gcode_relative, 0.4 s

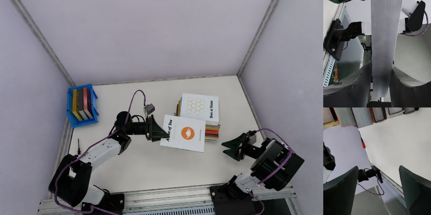R 199 -312 97, 62 68 -39, -29 -27 -92, 61. L 214 -15 263, -7 -100 -1, -14 0 99, 21. Camera -101 14 976, 54 -2 -84, -7 -100 -2

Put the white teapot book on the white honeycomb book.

T1 G91 G1 X0.3 Y-0.6 Z0.3 A0.1 B-0.1 C0.2 S60.1
T2 G91 G1 X37.3 Y-36.2 Z28.8 A2.1 B0.3 C-2.0 S0.0
